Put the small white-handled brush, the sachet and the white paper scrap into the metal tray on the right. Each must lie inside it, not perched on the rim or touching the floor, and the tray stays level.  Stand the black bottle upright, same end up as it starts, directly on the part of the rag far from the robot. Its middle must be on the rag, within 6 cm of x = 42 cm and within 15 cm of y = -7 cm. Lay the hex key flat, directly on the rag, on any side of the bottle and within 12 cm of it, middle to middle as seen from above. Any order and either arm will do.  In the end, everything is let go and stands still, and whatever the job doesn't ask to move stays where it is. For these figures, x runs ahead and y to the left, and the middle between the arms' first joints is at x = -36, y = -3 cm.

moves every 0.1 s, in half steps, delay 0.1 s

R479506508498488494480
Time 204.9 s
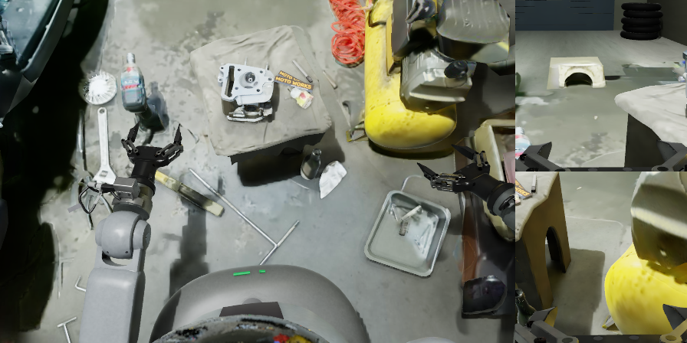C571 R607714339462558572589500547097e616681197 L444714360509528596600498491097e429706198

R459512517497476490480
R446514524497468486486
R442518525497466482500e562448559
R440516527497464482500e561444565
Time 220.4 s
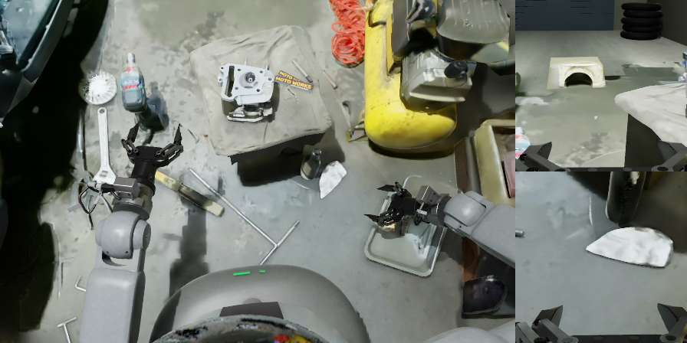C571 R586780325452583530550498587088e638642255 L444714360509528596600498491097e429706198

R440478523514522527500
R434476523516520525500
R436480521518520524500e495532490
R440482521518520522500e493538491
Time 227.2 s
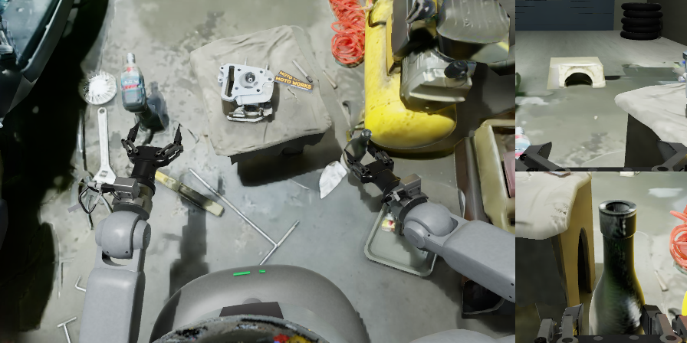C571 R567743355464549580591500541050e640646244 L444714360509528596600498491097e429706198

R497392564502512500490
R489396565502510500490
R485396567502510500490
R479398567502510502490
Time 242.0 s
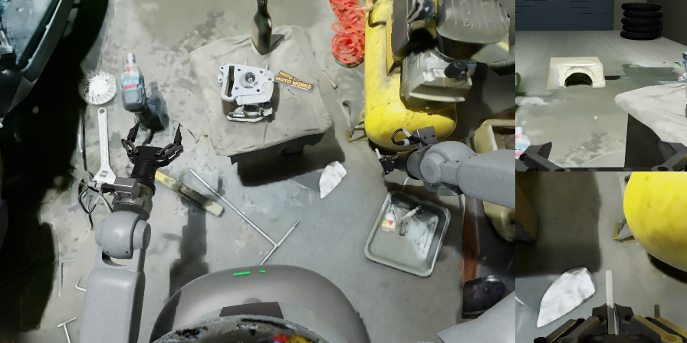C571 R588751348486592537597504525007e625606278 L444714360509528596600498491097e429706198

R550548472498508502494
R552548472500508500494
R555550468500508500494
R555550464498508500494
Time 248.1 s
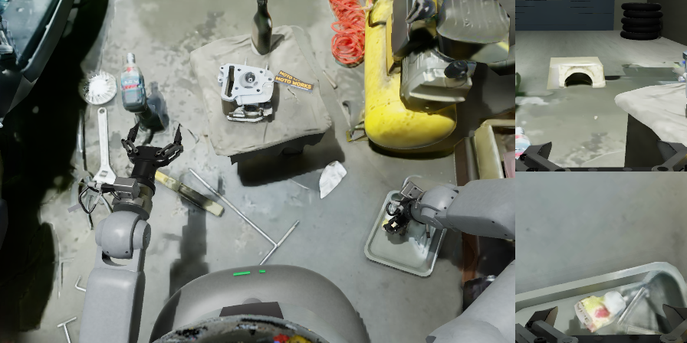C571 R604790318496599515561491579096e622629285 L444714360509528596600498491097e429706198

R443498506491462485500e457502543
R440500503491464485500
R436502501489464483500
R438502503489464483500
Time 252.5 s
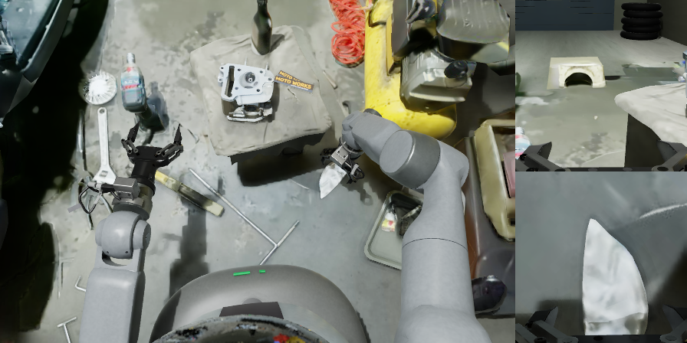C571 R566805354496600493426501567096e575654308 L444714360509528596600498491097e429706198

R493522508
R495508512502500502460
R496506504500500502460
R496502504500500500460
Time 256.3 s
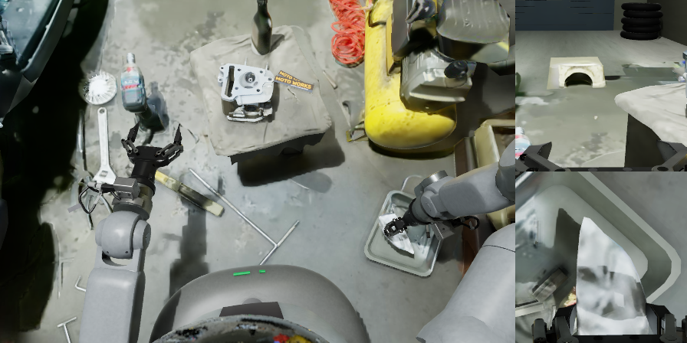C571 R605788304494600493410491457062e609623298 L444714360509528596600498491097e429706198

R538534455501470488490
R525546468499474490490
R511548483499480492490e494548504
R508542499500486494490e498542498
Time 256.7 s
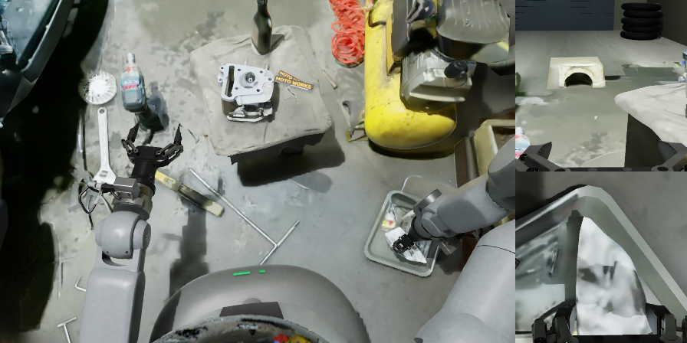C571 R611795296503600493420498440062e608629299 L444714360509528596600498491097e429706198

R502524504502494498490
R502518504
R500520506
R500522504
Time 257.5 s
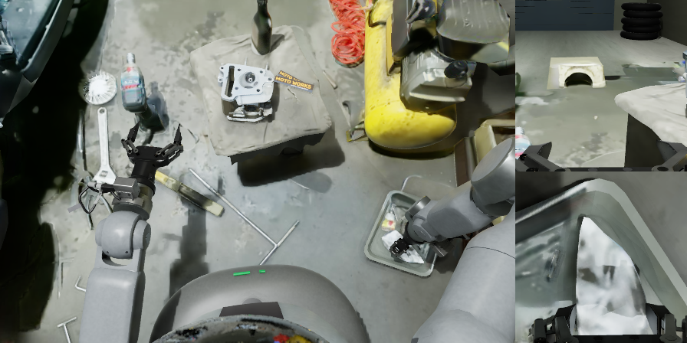C571 R612804296505600493423499436062e606638298 L444714360509528596600498491097e429706198

R500514504
R498508504
R498502504
R498500506
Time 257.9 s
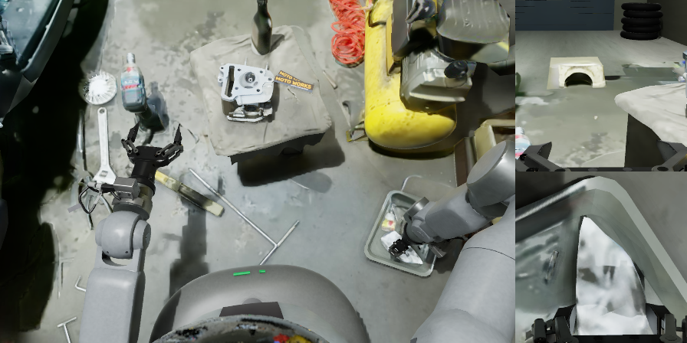C571 R612806296505600493423499436062e606640298 L444714360509528596600498491097e429706198

R500500504
R500500504
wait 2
R500500502500500498514 L485514481496498498460
R498500502500500498513 L469526459490496495460
R498470500500500500511 L460534449488492495460e472476454
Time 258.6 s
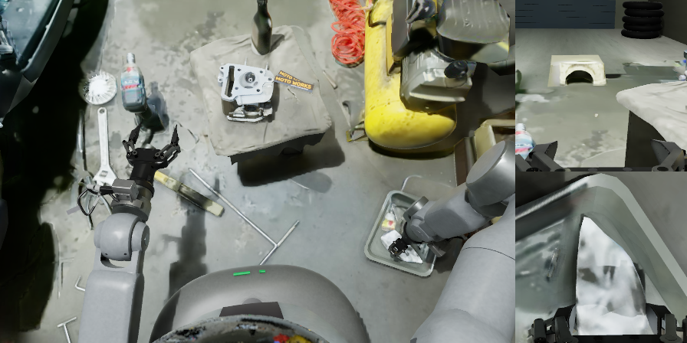C571 R612807296505600494423500436067e606640299 L442716357509529595600497492077e429706196

R498440500 L460530449488492497460e465474455
R504454500 L480518468492496499471
R503454492498500500523 L482514475494494498484
R503438492498500498523 L476518470492492495495e484484475
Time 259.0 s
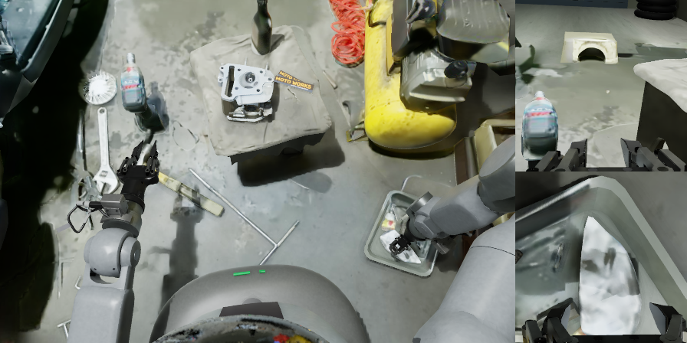C571 R611798297505600494423500436077e608632298 L436721349505536593600494497029e425702188

R502436502500500498516e534438475 L475524466490492495500e474480474
R501436492e541440465 L477522466490492497500
R498430494 L477524462490488497500
R498434498 L477522466490488495500
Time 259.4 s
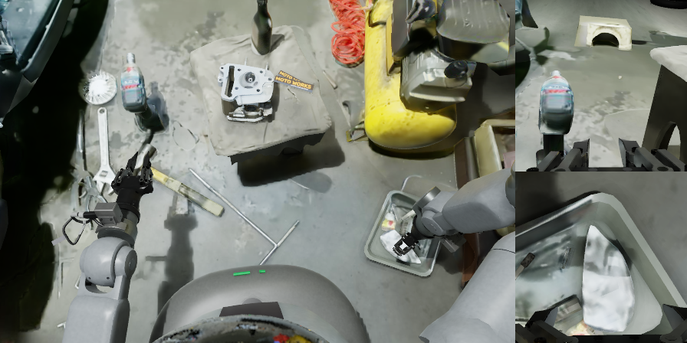C571 R612787297506600493424500435096e612622295 L432725344501541591600491503027e423699184

R500436494 L475526462489488493500e486482477
R501432492e540442447 L463528455487484493500e480478474
R500456496e542468449 L480518468492490497500
R494488496 L480518468490488497500
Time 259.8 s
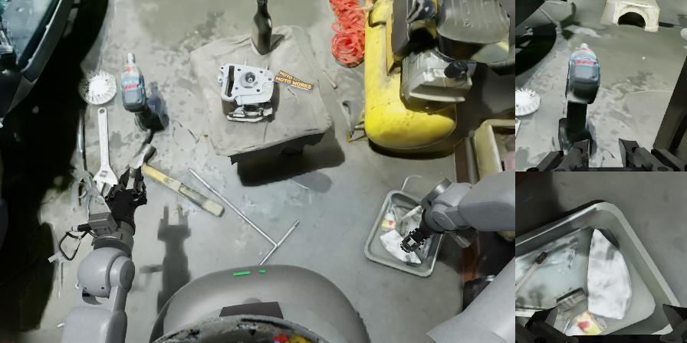C571 R612772297507600493424501435096e617609288 L425731335494549587598487514027e422696179

R496500496 L471528458486482495500e495486482
Re520504479 L464532449485480493500e488482479
Re524506474 L466532449485480493500
L464532449483478493500
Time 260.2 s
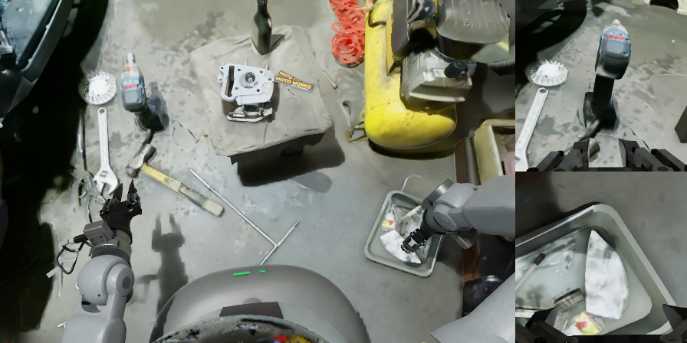C571 R612772296506600493424500435096e621609284 L419737326485558580595485528027e423694175

L464532449481478492500e499494492
L462528449480478494500e486492497
Re516504481 L464528449480478496500
Re520506477 L468528447479478492500
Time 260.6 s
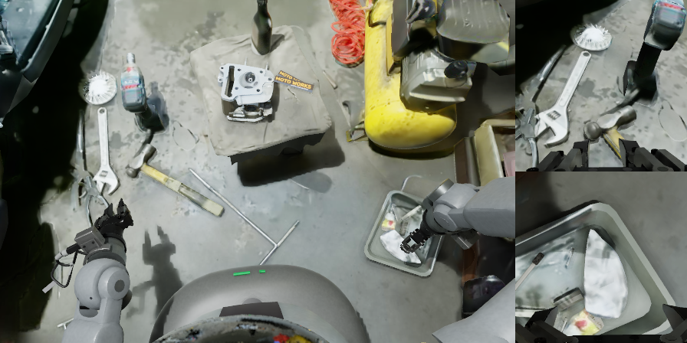C571 R612772296506600493424500436096e623609282 L412744315476570568588486545027e424693174

L466526449479478490500e501506508
L462522451479478492500e483502511
L462524449478478494500
L466526449479478490500
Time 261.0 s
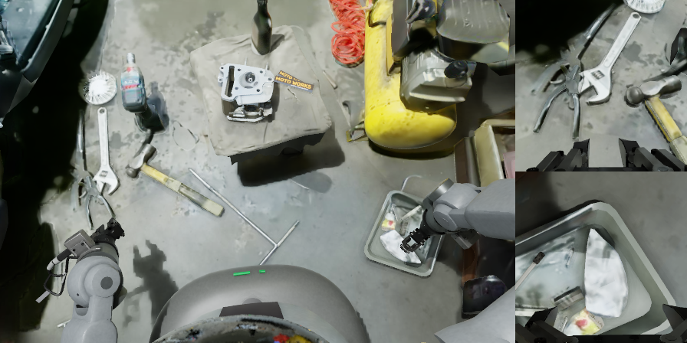C571 R611772297506600493423500436096e625610279 L405751303471581550579490561027e426694175

Re511504485 L466528449477480490500e463498515
Re513506483 L474514472486488497500e453490510
L478512476490490497500
L483520467487490493500
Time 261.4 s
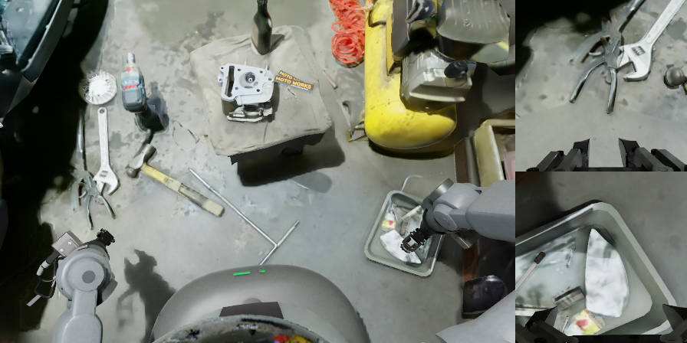C571 R612771297506600494423500436096e627611278 L400755295471589536570494571027e420694177

L478518468487488493500e463490509
L485510483492492495500e445480508
L485508483492494499500
L492514477490494497500
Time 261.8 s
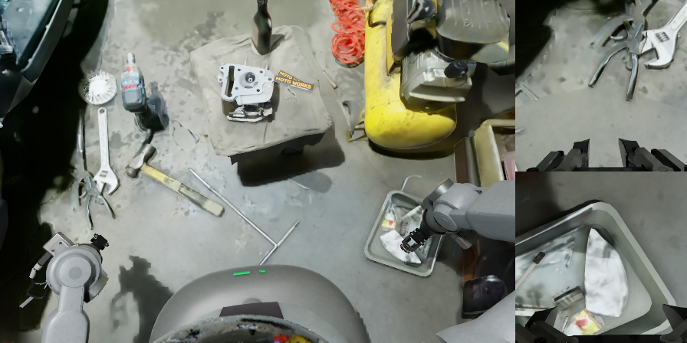C571 R611772297506600493423500436096e627611278 L396758290472592527565497576027e414692179

Re507502491 L491510485494494496500e451476506
Re507502491 L489506489496496496500e435466505
L489508485494498500500
L495510486492496497500
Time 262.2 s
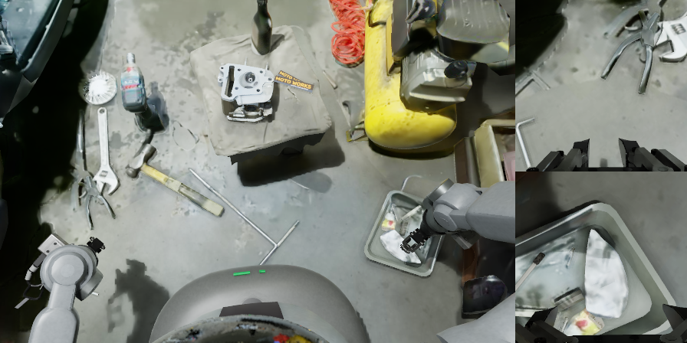C571 R612772297506600493423500436096e628612277 L395759287474594522562499578027e407688180

L495508486494496498500e453472510
L492504493498498498500e439460509
L495504492
L500504496
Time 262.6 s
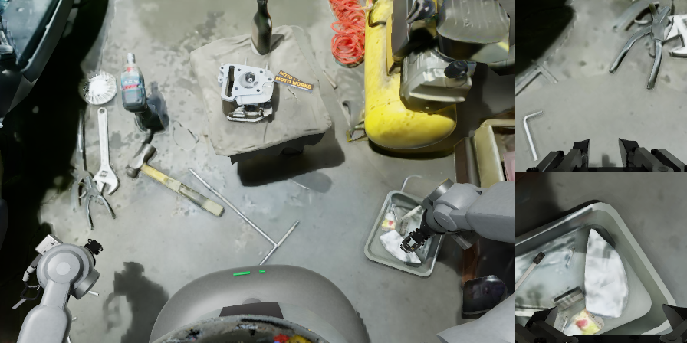C571 R612772297506600493423500436096e628612277 L394760285475595519560500580027e400684181

hold
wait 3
L495520486500494502500
L490540471502490506500
L489554459502488506500e504484472
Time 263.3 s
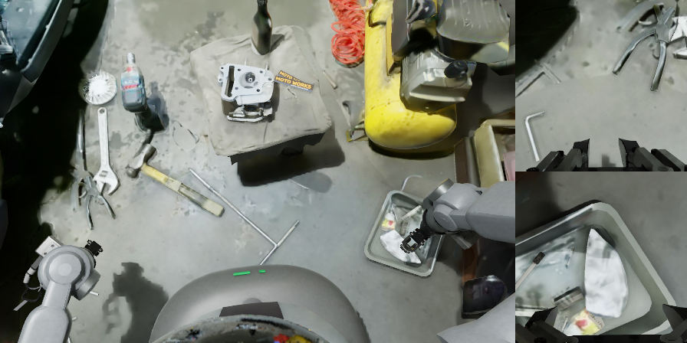C571 R612772297506600493423500436096e628612277 L393763283473594519558500581027e400683180

L489556459502488504500e504484474
L485552461502490506500
L489554459502488506500
L489554457504486506500
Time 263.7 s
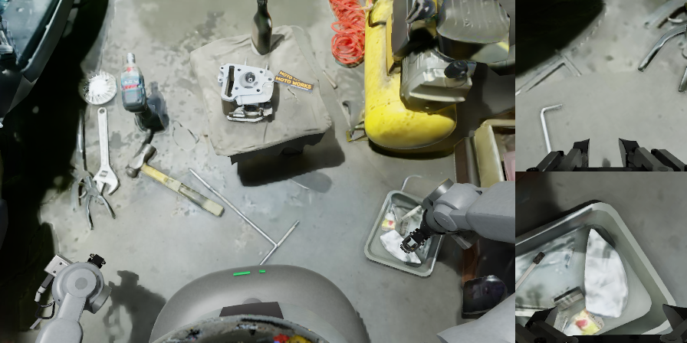C571 R612772297506600493423500436096e628612277 L390773276467593519551500586027e403682175

L489554457503486508500
L492554455503486510500
L493554457503486510500
L498534470500492506500
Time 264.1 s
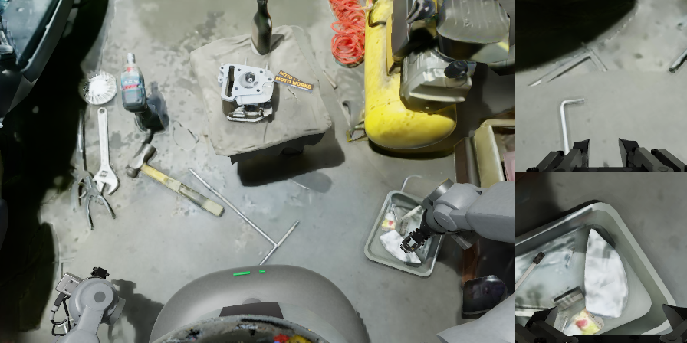C571 R612772297506600493423500436096e628612277 L387783269459589519542500591027e409683171

L498528476500492506500
L494528479503490508500
L500534474504492506500
L499520484502496504500
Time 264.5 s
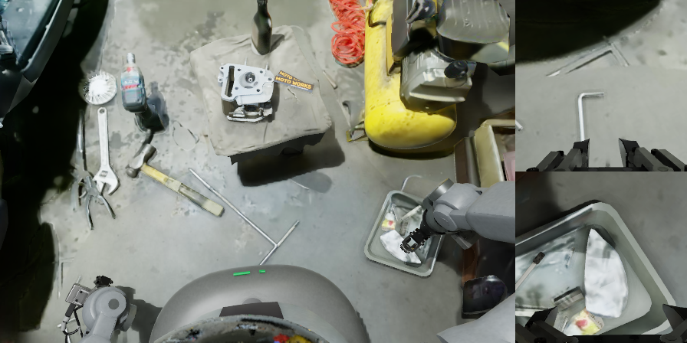C571 R612772297506600493423500436096e628612277 L386789264453587518536500593027e414685169

L499516484500496504500
L497516488502494506500
L499516488502494504500
L501514490
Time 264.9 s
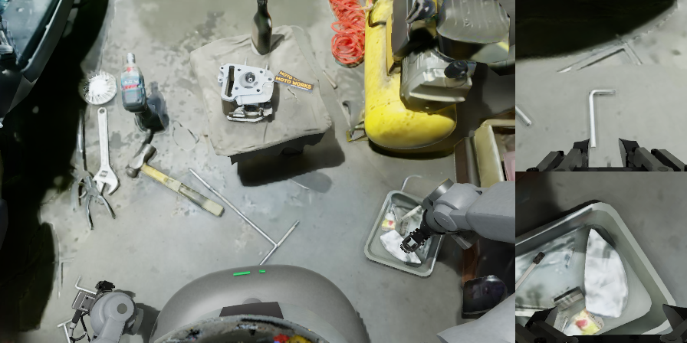C571 R612772297506600493423500436096e628612277 L386793261450585517533501594027e417686169

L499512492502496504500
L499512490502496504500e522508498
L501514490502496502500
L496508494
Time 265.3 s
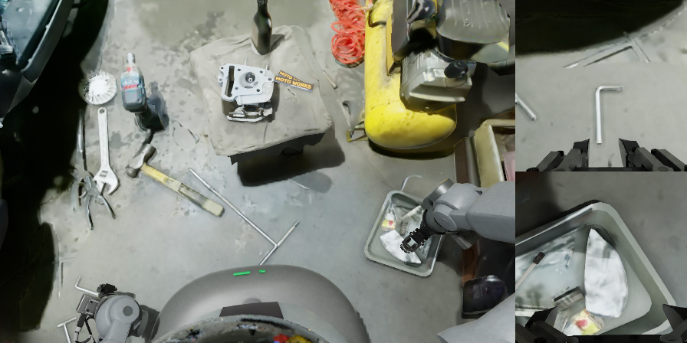C571 R612772297506600493423500436096e628612277 L386795259447583517530500595027e420687168

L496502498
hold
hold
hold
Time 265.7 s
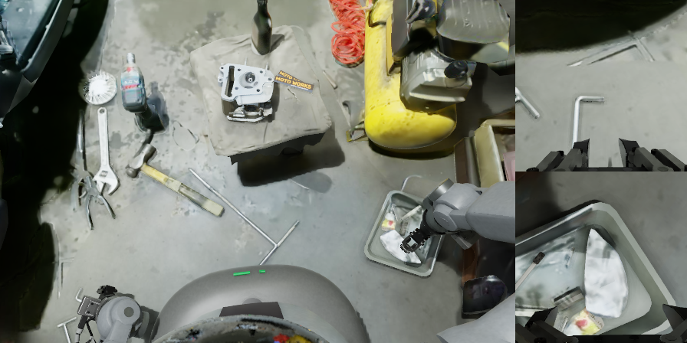C571 R612772297506600493423500436096e628612277 L386796259447583516530500596027e421687168

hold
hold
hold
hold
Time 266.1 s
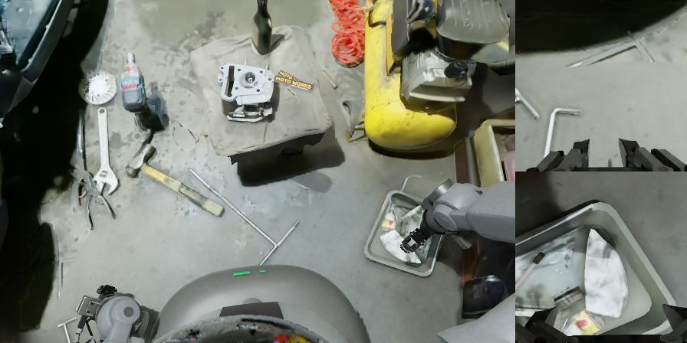C571 R612772297506600493423500436096e628612277 L386796259447583516530500596027e421687168

L485514481500504502500
L471526460500506502500
L461538439496508502500
L460540443496508500500
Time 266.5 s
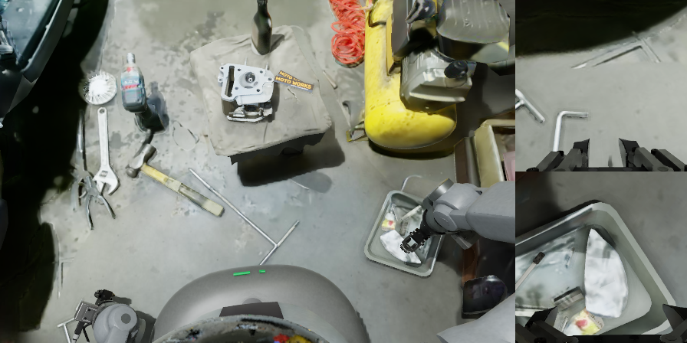C571 R612772297506600493423500436096e628612277 L382799255447583519533499594027e420685166

L462548449498508500500
L464554453498506500500
L477542466
L487526483
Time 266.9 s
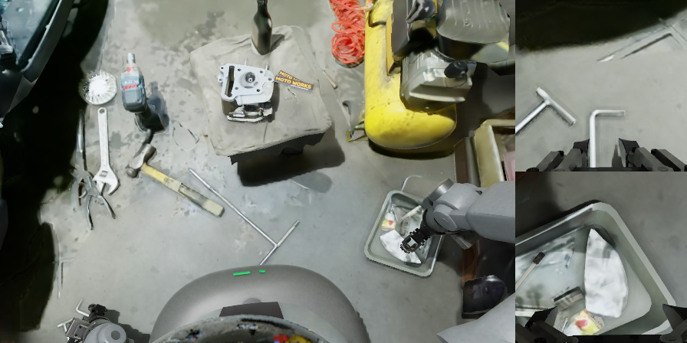C571 R612772297506600493423500436096e628612277 L376808247448583521538500593027e417683165

L496514498
L498510496
L502510494498500500474
L502510494498502500474
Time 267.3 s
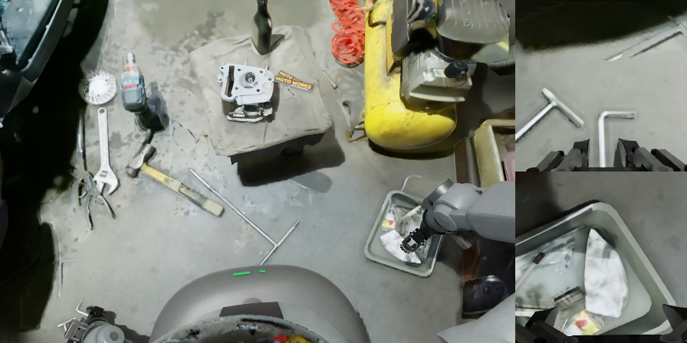C571 R612772297506600493423500436096e628612277 L374810246447582521537500593022e417684166

L506508496498502498484
L508506497498500498495
L513492493498500498495
L517478491498500498495
